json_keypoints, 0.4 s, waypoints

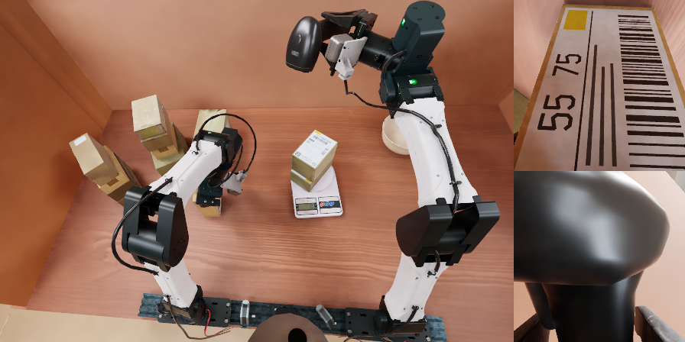R 533 -65 482, 54 84 7, 20 -20 96, 55. L 322 256 116, -4 47 -88, -99 -11 -2, 91. Camera -3 3 822, 49 12 -86, 7 -99 -9
{"right": {"points": [468.5, -166.1, 473.6, 526.0, -57.8, 446.0, 540.6, -73.0, 517.6]}, "left": {"points": [327.1, 199.4, 221.4, 267.0, 249.6, 114.8, 377.6, 262.4, 116.7]}}

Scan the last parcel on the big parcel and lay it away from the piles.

{"right": {"points": [468.6, -166.1, 473.6, 529.9, -61.8, 464.8, 536.8, -69.0, 498.6]}, "left": {"points": [325.9, 199.0, 201.8, 279.5, 251.1, 96.1, 359.9, 260.4, 96.4]}}
